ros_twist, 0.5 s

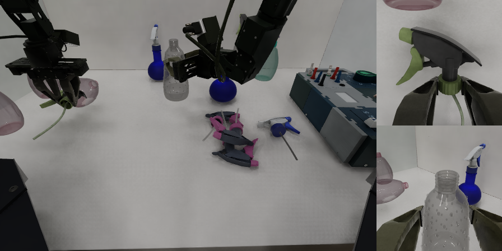R 397 30 143, 73 67 -11, 68 -74 1, 55. L 282 293 78, 4 0 -100, -4 -100 0, 25. Camera -116 -8 310, 80 1 -60, 1 -100 -1

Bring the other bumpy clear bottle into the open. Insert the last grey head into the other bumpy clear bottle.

right_twist: {linear: {x: -0.089, y: -0.022, z: -0.020}, angular: {x: -0.01, y: -0.01, z: 0.21}}
right_gripper: {position: 0.014}
left_twist: {linear: {x: 0.004, y: -0.037, z: 0.044}, angular: {x: 0.04, y: -0.34, z: -0.22}}
left_gripper: {position: 0.000}
